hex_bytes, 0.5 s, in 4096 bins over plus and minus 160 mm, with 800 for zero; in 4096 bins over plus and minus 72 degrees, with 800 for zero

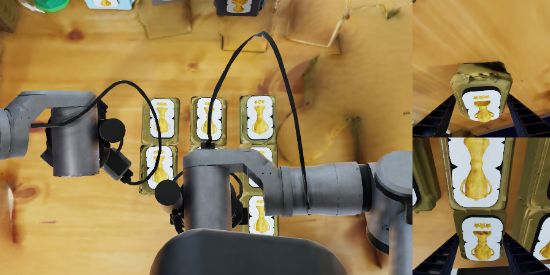R 5 1096 55, 0 100 0, 100 0 0, 67. L -247 1096 219, -18 97 16, -65 0 -76, 79. Camera 1130, 0 98 19, 100 0 0

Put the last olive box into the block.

83B80C70A7FC80580935C7C37FD6DB8018007F77FD
